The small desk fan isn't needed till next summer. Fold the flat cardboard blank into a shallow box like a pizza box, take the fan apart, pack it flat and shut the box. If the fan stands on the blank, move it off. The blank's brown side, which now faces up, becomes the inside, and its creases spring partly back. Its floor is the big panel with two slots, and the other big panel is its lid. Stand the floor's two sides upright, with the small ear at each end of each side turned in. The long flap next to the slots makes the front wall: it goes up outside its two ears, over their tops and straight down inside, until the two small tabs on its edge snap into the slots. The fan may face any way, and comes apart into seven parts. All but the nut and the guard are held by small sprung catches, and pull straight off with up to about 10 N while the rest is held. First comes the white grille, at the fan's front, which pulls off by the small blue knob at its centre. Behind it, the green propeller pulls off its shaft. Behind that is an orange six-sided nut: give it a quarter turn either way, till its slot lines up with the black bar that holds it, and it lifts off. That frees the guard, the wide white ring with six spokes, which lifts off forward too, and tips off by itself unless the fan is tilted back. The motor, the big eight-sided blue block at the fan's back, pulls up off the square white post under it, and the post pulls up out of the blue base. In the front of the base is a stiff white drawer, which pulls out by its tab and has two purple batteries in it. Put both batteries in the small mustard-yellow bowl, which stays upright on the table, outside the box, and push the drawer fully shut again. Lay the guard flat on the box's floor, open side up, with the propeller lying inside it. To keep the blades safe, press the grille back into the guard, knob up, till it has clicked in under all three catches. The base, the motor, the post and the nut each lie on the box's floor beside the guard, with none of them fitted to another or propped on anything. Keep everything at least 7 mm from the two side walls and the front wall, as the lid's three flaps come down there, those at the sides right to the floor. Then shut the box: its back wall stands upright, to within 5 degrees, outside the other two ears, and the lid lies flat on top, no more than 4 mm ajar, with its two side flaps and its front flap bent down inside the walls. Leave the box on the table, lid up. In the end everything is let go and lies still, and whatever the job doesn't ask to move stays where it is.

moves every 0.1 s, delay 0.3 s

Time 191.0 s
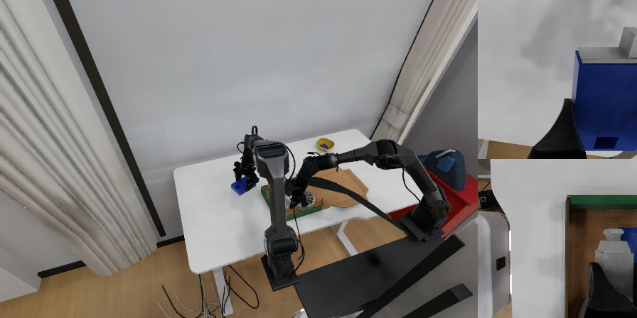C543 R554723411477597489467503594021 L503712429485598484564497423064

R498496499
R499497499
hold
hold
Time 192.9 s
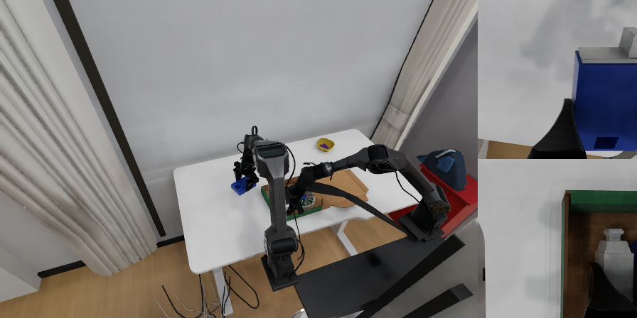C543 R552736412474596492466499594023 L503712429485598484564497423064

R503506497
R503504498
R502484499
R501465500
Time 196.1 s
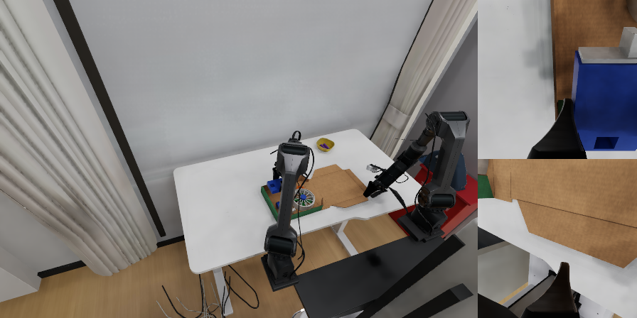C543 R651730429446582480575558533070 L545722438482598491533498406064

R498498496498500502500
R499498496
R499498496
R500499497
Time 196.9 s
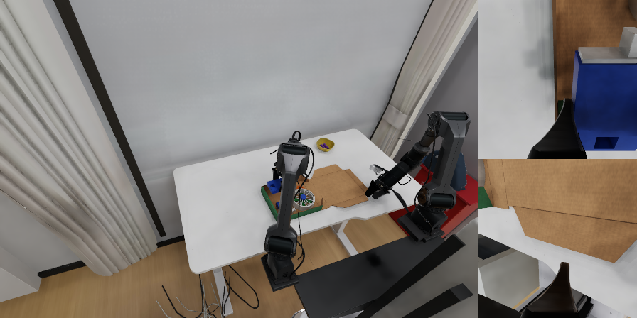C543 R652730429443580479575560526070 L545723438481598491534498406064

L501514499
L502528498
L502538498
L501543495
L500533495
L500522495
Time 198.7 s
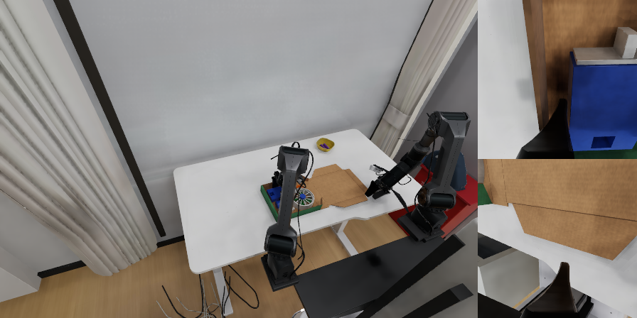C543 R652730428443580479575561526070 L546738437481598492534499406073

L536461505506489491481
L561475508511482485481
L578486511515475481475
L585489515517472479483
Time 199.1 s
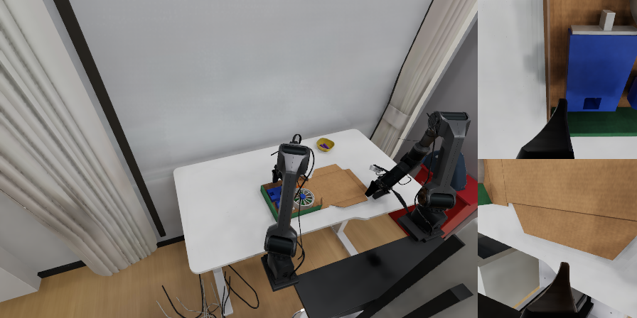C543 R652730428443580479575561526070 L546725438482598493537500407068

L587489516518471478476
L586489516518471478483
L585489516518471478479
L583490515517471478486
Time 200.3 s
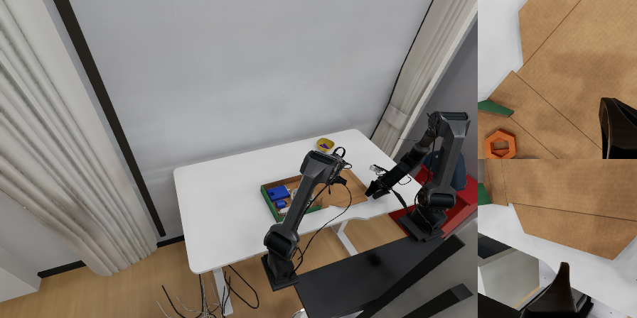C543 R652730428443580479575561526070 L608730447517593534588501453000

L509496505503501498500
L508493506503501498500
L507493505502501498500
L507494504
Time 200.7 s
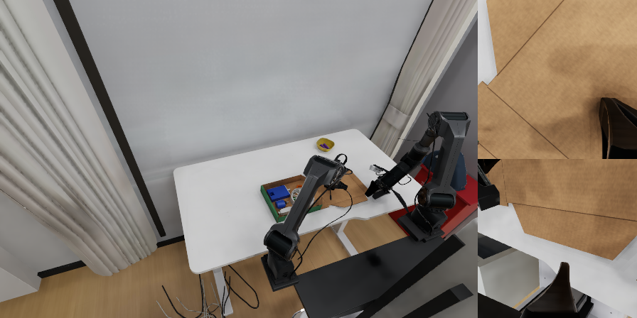C543 R652730428443580479575561526070 L611739448516593533588502453000

L506495503
L504497501
L503499500
hold
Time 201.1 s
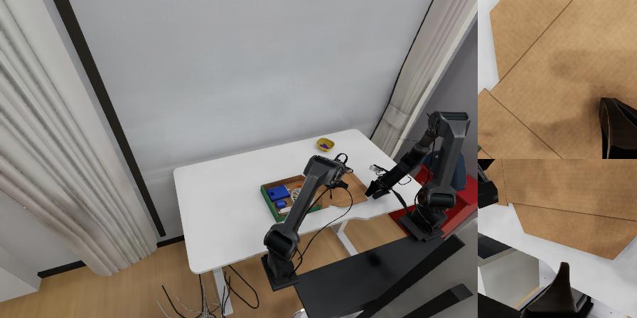C543 R652730428443580479575561526070 L612738450517592535588501453000

hold
hold
hold
hold
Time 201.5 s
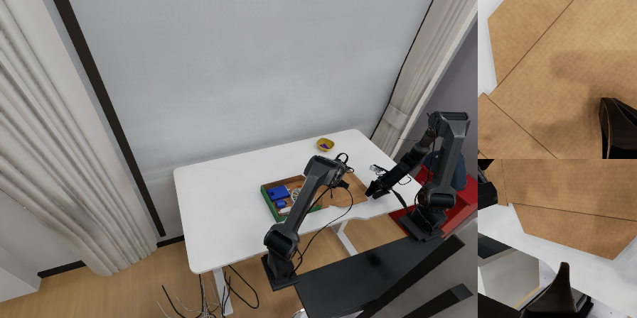C543 R652730428443580479575561526070 L613738450518592535588501452000

R497505498 L496508498499499501500
R493510496 L493515495497499502500
R489511495 L490521493496498503500
R486511494 L487525492495498504500
R484507494 L488520493496498504500
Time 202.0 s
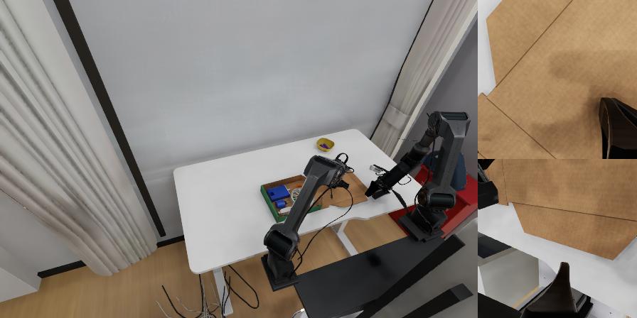C543 R652730428443579479575561527070 L613738450518592535588501452000

R483505494 L488519493496498503500
R487498499 L488519493496498503500
R492492504 L488520493496498504500
R491486507 L488520493496499504500
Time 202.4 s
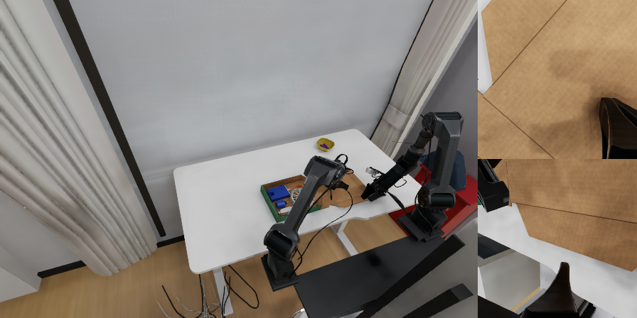C543 R647733426443579479574561527070 L613739449517592534588501452000

R489483509 L488519492496499504500
R487488499 L489519492496499504500
R485494490500499503500 L489519492496499504500
R479497488499499504500 L489519492496499504500
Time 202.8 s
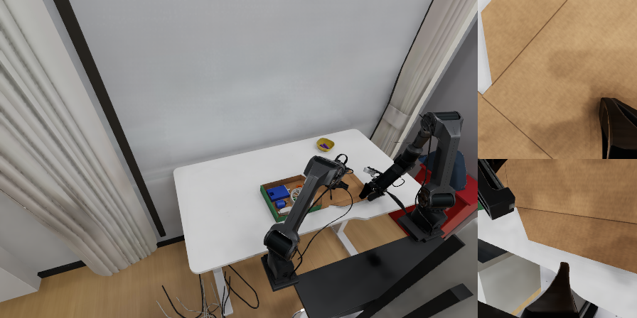C543 R646731427445581480577558525070 L613739450518592535588501453000

R474497492499499504500 L489519492496499504500
R475496501499499503500 L489519492496499504500
R478494508499500503500 L490520491496499504500
R500500500500500500500 L500500500500500500500
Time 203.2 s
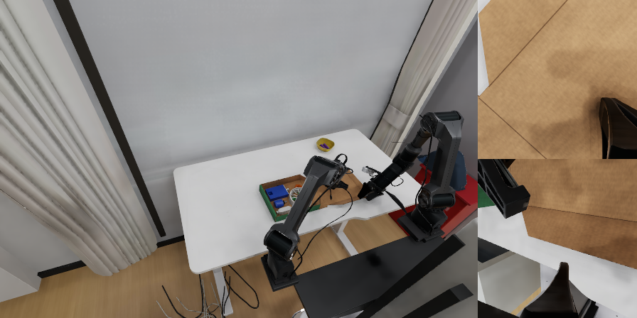C543 R643730426446582480577558526071 L613739450517592535588501453000

R500500500 L500500500
L499503498
R498500501 L499503499
L499502499
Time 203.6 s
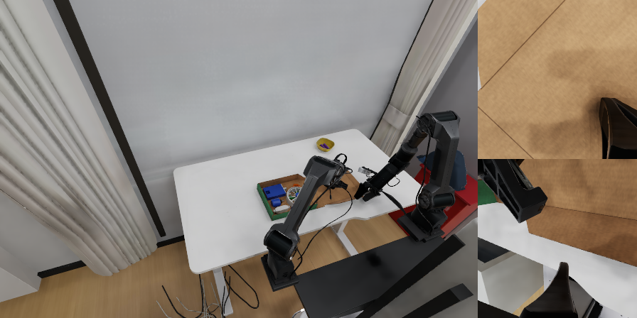C543 R639730425446582478577558526071 L612739450517592535588501453000

R500500498500501501500 L496507496498500502500
R502500496500502502500 L494513493497500503500
R504501494500503503500 L492517490496500504500
R505501493499504504500 L489521488495499505500
R493501492499504503500 L490520488495500505500
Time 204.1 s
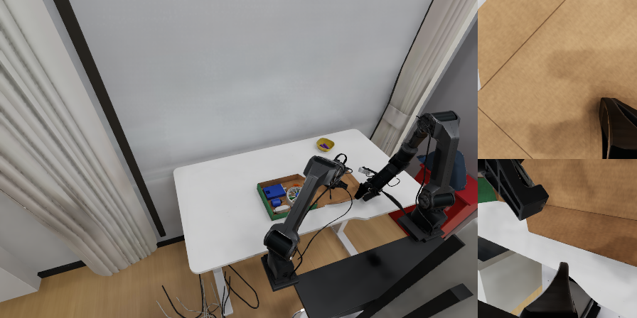C543 R640730425446581479577558527071 L612739450517592535588501453000

R482501491499503502500 L490520489495500504500
R477500495 L490520489495500504500
R477499498 L490519489495500504500
R483496505 L490520489495499504500
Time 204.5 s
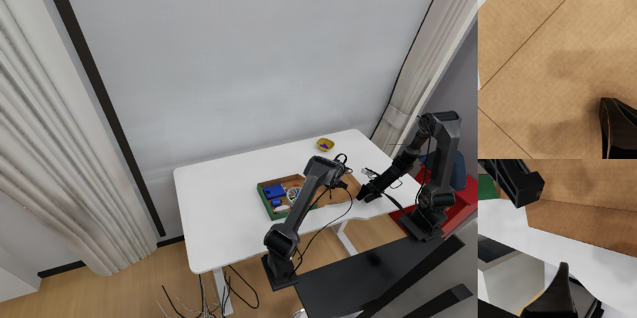C543 R640731423443580480576560526071 L612739450517592535588501453000

R487494512 L490520489495499504500
R489492519 L490519489495499504500
R489492523 L490519489495500505500
R489493527 L490520489495500505500
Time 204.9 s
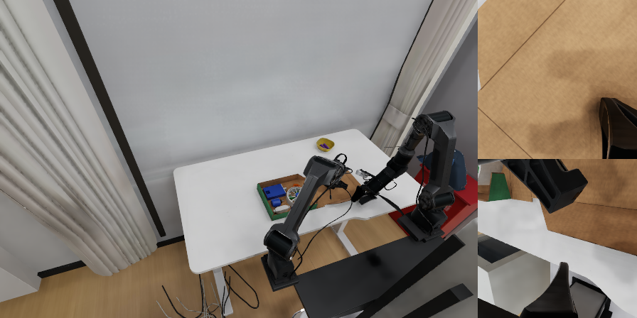C543 R633730421443579479576561524071 L612739450517592535588501453000

R492496523503500500500 L490520489495499504500
R496497515 L490520488495499504500
R498499508 L490520488495499504500
R498499507 L490520489495500504500
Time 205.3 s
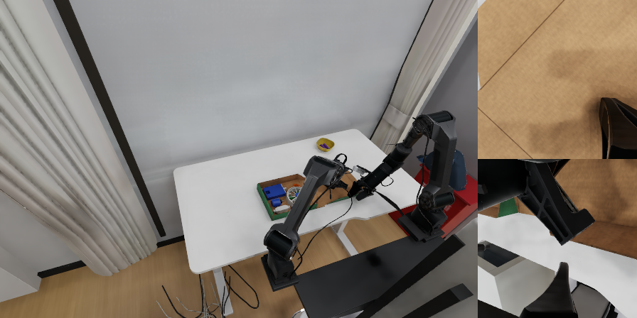C543 R631728426442579479576561522071 L612739450517592535588501453000

R498499507 L490520488495500504500
R498499507 L490520488495500504500
R499499505 L490520489495499504500
R499499503 L490520488495499504500
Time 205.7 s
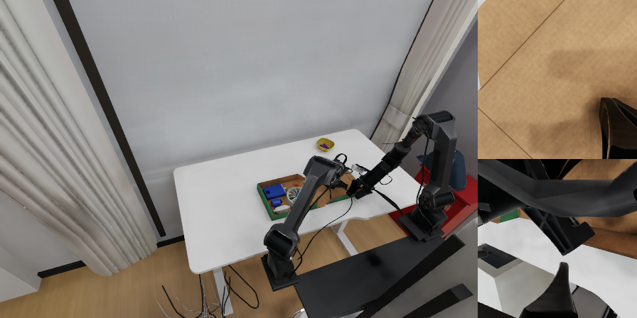C543 R630728428443579479576561522071 L612739450517592535588501453000

R500500502 L490520488495499504500
L490520488495500504500
L490520489495500504500
L490520488495500504500
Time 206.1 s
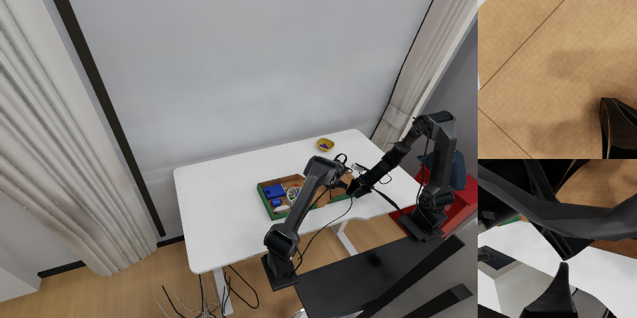C543 R630728429442579480576561522071 L612739450517592535588501453000

R506501503 L490520488495499504500
R512501504501498500500 L490520489495499504500
R517502505 L490520488495499504500
R519502504 L490520488495500504500
R511501507 L490519489495500504500
R502500510 L490520488495500504500
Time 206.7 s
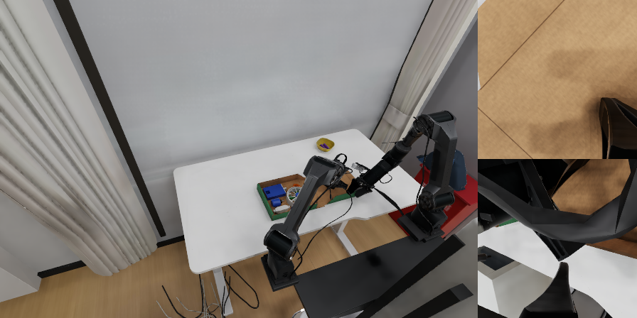C543 R632728430443580481576560524071 L612739450517592535588501453000

R499500507 L490520488495499504500
R499501504 L490520488495499504500
R503494499 L490520488495499504500
R506488496 L490520488495500504500
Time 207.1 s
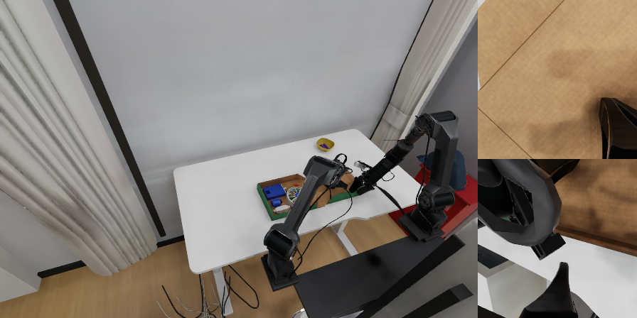C543 R635728433443580480576560526071 L612739450517592535588501453000

R508483494 L490520488495500504500
R510481489 L490520488495500504500
R507488487497500500500 L490520488495499504500
R504494487496500500500 L490520488495499504500
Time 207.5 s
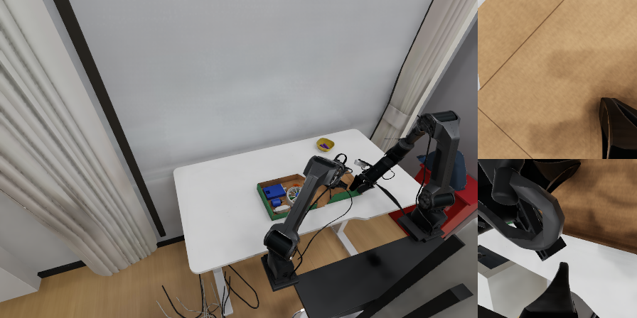C543 R635726435443580481576560527071 L612739450517592535588501453000

R502499488495500501500 L490520488495499504500
R501500488495501501500 L490520488495500504500
R501500488495501501500 L490520488495500504500
R501501489496501501500 L490520488495500505500
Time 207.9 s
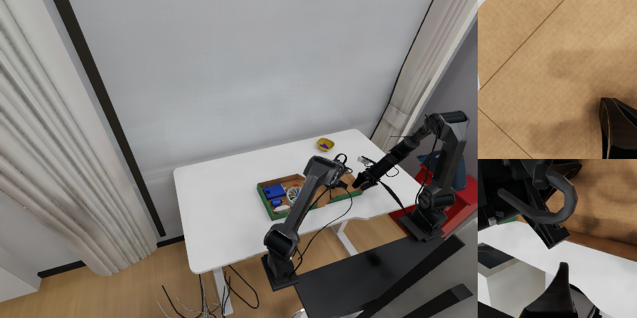C543 R637722434443581483576559528071 L612739450517592535588501453000

R501500492497501501500 L490520488495499504500
R500500495 L490520488495499504500
R500500497 L490519488495500504500
L490520488495500504500
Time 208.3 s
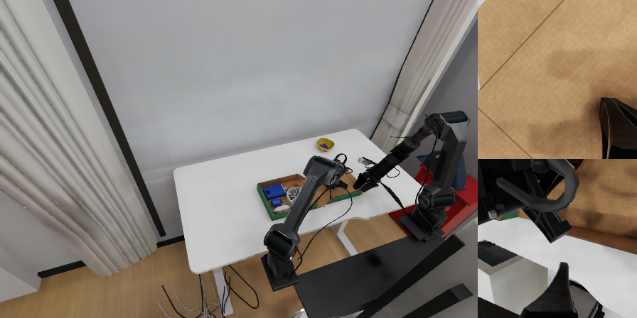C543 R637722432443580481575560526071 L612739450517592535588501453000

L490520488495500505500
L490520488495499504500
L490520488495499504500
R516497511 L490520488495500504500
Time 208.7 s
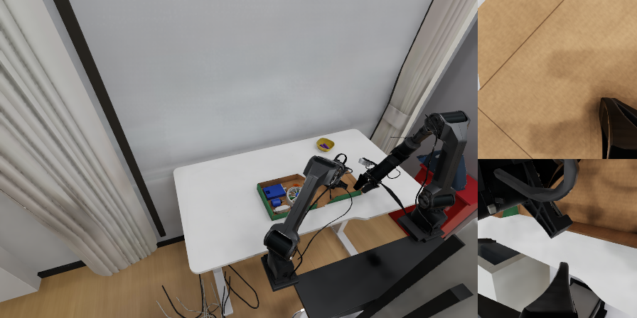C543 R638722431443579480575561525071 L612739450517592535588501453000

R532493521 L490519488495500504500
R526492539 L490520488495500505500
R513494550 L490520488495499504500
R496497559 L490519488495499504500
R488498564 L490520488495500504500
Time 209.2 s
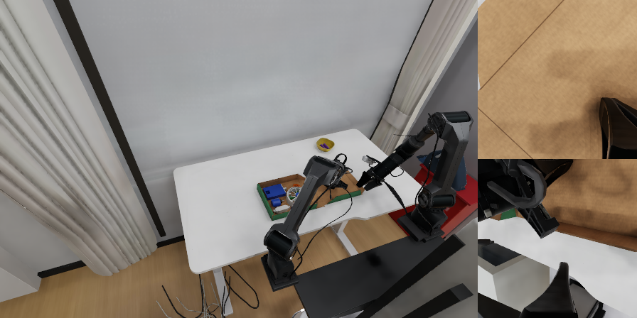C543 R643720436442579481575561525071 L612739450517592535588501453000

R482500565 L490520488495500504500
R479501565 L490519488495500504500
R479503564 L490520488495499504500
R479503564 L490520488495499504500
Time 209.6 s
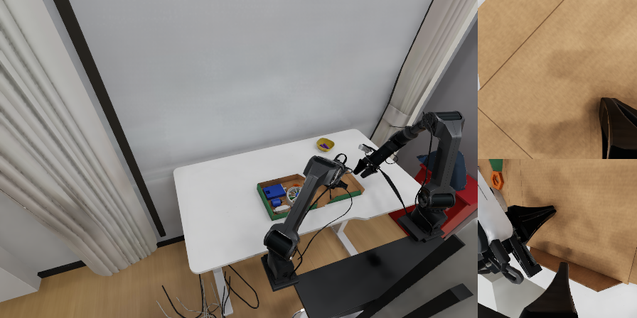C543 R643719456441579482575561525071 L612739450517592535588501453000

R478507557501499500500 L490519488495499504500
R476511550503500501500 L490520488495500504500
R474519537502500500500 L490520488495500504500
R473524528499500498500 L490520488495500504500
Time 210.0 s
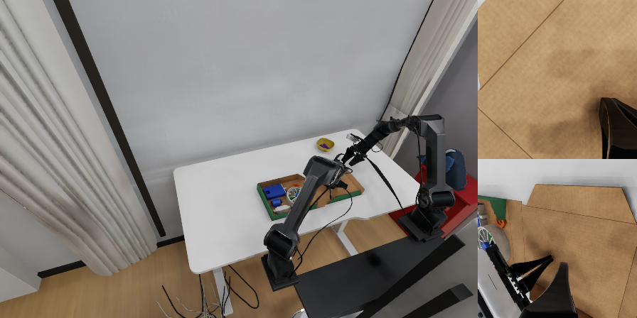C543 R636721478441579481575562525071 L612739450517592535588501453000

R480517516 L490520488495499504500
R488508507 L490520488495499504500
R494501503 L490520488495499504500
R498498504 L490520488495500504500
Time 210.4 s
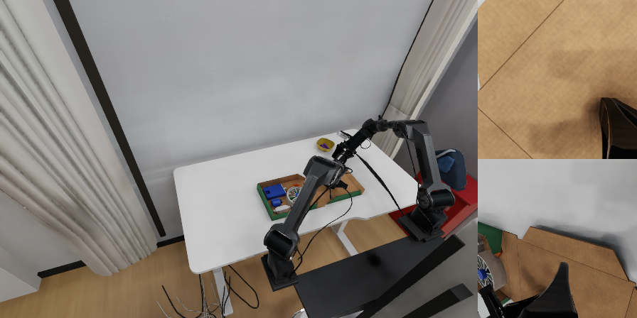C543 R629728490441579481575562525071 L612739450517592535588501453000

R498498504 L490520488495500504500
R498499502 L490520488495500505500
R498500501 L490519488495499504500
L490520488495499504500
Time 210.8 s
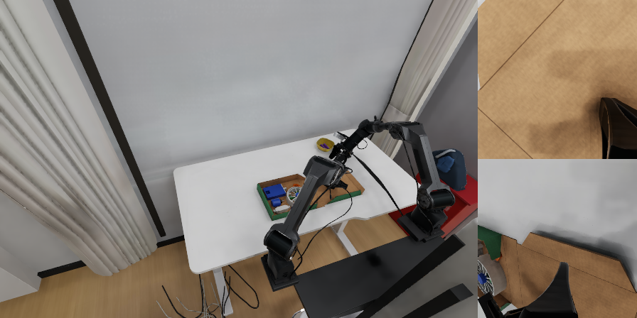C543 R627729490442579480575561525071 L612739450517592535588501453000

L490520488495500504500
L490520488495500504500
L490520488495500505500
L490520488495499504500
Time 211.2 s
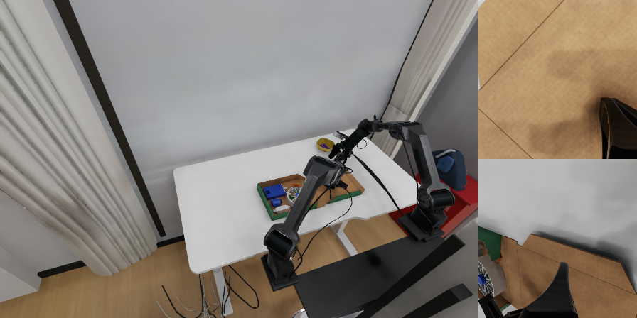C543 R626729491442579480575561525071 L612739450517592535588501453000

R499509498 L490520488495499504500
R499517496 L490520488495500504500
R494515495 L490520488495500504500
R489510494 L490519488495500504500
R485503495 L490520488495499504500
R483500495 L490520488495499504500
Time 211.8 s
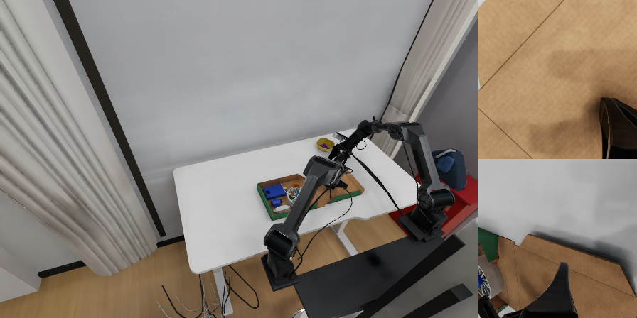C543 R626731490443580480575560526071 L612739450517592535588501453000

R488495494 L490520488495499504500
R494489493 L490520488495500504500
R499485493 L490520488495500504500
R499483492 L490520488495500505500
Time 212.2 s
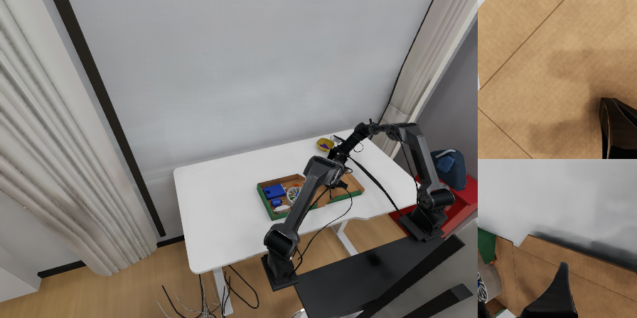C543 R622733488444580479575560527071 L612739450517592535588501453000

R497488499 L490520488495499504500
R495494506 L490520488495499504500
R494497512 L490520488495500504500
R494500514 L490520488495500504500
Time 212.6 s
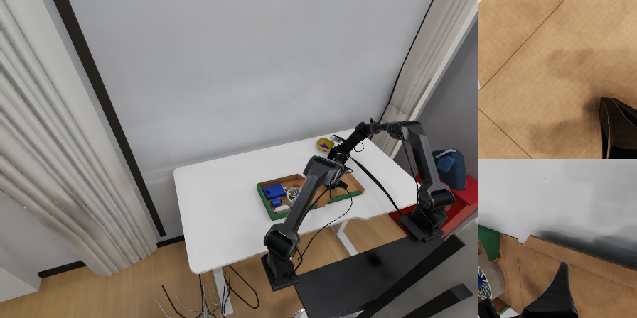C543 R622731486444581481576559527071 L612739450517592535588501453000

R487501505 L490520488495500504500
R480502495 L490520488495499504500
R484498487 L490520488495499504500
R490495483 L490520488495499504500
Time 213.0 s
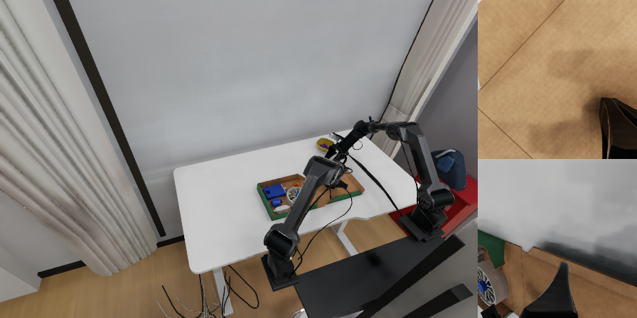C543 R621730490443580482576560526071 L612739450517592535588501453000

R498493481 L490520488495500504500
R502492477 L490519488495500504500
R504496473 L490520488495500505500
R505500470497500501500 L490520488495499504500
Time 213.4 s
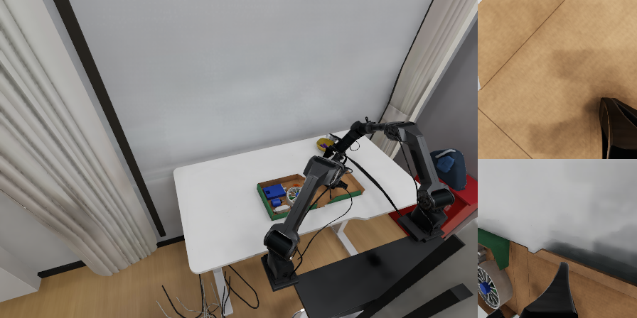C543 R617729487444580481576559527071 L612739450517592535588501453000

R504503476496500501500 L490519488495499504500
R503506482496500501500 L490520488495500504500
R502506488496500500500 L490520488495500504500
R502498496 L490520488495500505500
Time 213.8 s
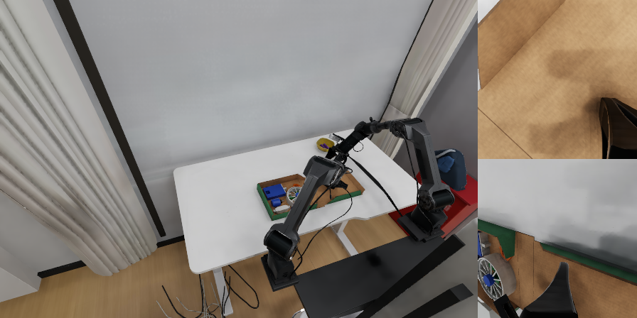C543 R618726482443580484575559528071 L612739450517592535588501453000

R503490502 L490520488495499504500
R504484506 L490519488495499504500
R505481510 L490520488495500504500
R505485508 L490520488495500504500
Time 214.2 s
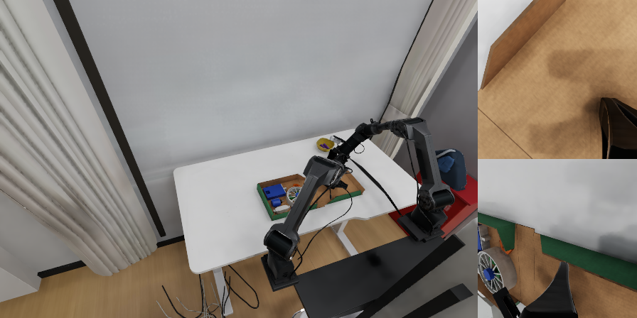C543 R618727479443580481575560527071 L612739450517592535588501453000

R505491504 L490520488495500505500
R504495501 L490520488495499504500
R503496501 L490520488495499504500
R503495502 L490520488495500504500
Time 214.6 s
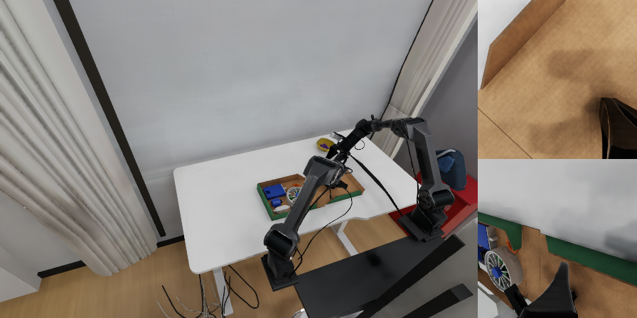C543 R619723482443580480575561526071 L612739450517592535588501453000

R503495502 L490519488495500504500
R502496502 L490520488495500504500
R501497502 L490520488495499504500
L490520488495499504500
L490520488495499504500
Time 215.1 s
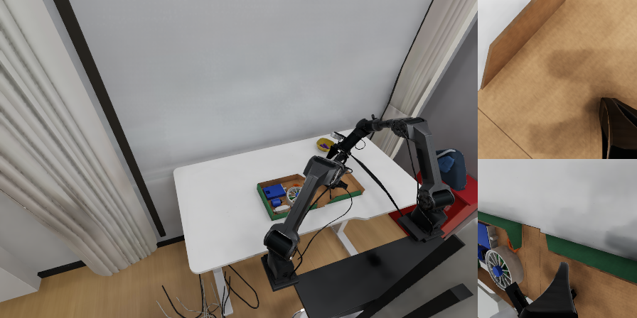C543 R619722482443579480575561526071 L612739450517592535588501453000

L490520488495500504500
L490520488495500504500
R519498500 L487498489497501503500
R538495500 L484476490498501502500
R548497497 L478460490499502501500
R550502492 L478444496501502499500
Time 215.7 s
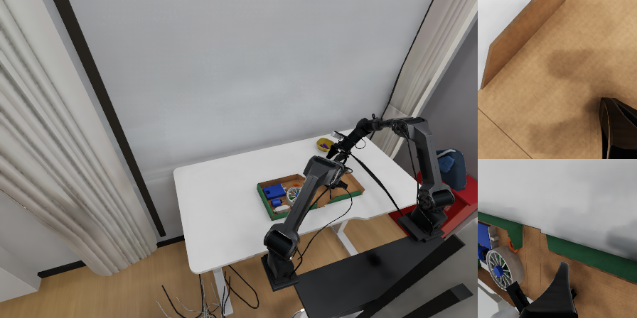C543 R620722482443579480575561526071 L612739450517592535588501453000

R538512481499499500508 L468447496500497498500
R527519472499498501508 L458458492497491498500
R520524468500498500511 L442477484493486499500
R517527469501499500508 L432488479491483499500
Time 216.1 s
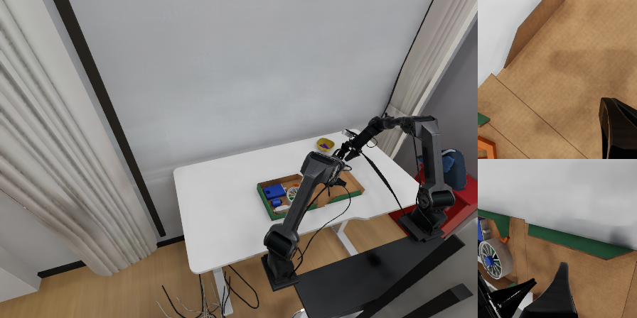C543 R635720482442579482575561525072 L606729447517593533587501451000

R510519482 L427493476490482499500
R504511492 L427493477491481498500
R500505499 L429493478491482498500
R499503500 L430493478492482498500
